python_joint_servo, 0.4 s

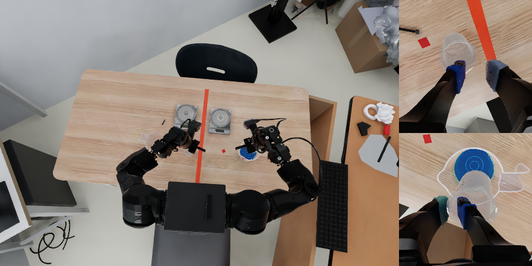R joints 46 60 -54 94 73 -6 -79, 260 -213 157, -2 12 -99, 35 -93 -12, 6. L joints -38 -23 55 88 -52 23 77, 262 32 99, 0 -23 -97, -41 -89 21, 23. Camera -7 -4 1182, 30 0 -96, 5 -100 1
right.servo_j([0.803, 1.047, -0.951, 1.633, 1.267, -0.102, -1.384])
right.gripper.move(0.006)
left.servo_j([-0.661, -0.401, 0.968, 1.529, -0.908, 0.402, 1.348])
left.gripper.move(0.023)

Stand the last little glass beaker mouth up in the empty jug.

right.servo_j([0.817, 1.032, -0.963, 1.611, 1.248, -0.108, -1.406])
right.gripper.move(0.000)
left.servo_j([-0.737, -0.370, 1.137, 1.518, -0.875, 0.441, 1.349])
left.gripper.move(0.022)
